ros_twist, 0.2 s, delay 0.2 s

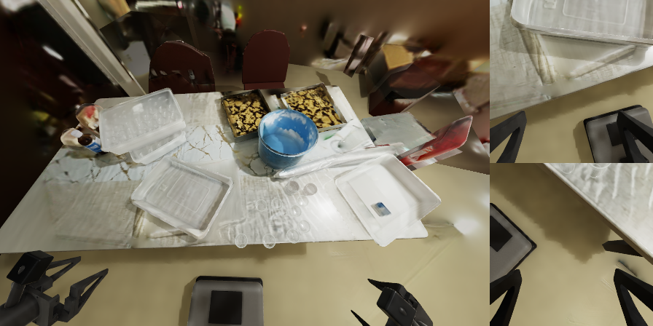R 398 -435 141, 33 32 -89, 70 -72 0, 89. L 452 284 186, 51 -14 -85, -26 -97 1, 89. Base. Camera 544 -128 621, 45 3 -89, 2 -100 -2

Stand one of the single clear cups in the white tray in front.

right_twist: {linear: {x: 0.000, y: 0.000, z: 0.000}, angular: {x: 0.00, y: 0.00, z: 0.00}}
right_gripper: {position: 0.089}
left_twist: {linear: {x: 0.000, y: 0.000, z: 0.000}, angular: {x: 0.00, y: 0.00, z: 0.00}}
left_gripper: {position: 0.090}
cmd_vel: {linear: {x: 0.042, y: 0.027}, angular: {z: 0.00}}
